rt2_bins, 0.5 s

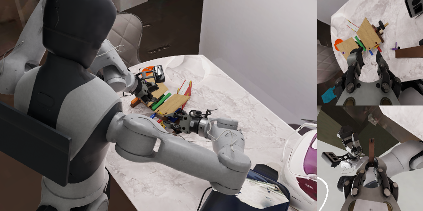R 298 -173 245, -9 98 -15, -64 -17 -75, 14. L 382 -72 251, 59 -34 -73, -70 -66 -26, 34. Camera -613 -669 1398, 60 35 -72, 50 -87 0

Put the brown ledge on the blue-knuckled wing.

0 176 121 139 140 181 108 255 122 115 134 150 108 74 183
